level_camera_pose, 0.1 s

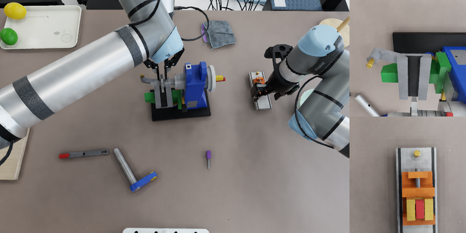R 335 726 337, 0 100 0, 100 0 7, 73. L -29 581 342, 4 85 -52, 100 1 10, 18. Camera 774, 1 94 34, 100 -1 0
R584682334500600500600500507073 L493645336504585448600501510018

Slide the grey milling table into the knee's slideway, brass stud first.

R583681341500600500600500507072 L493645336504585448599501510019
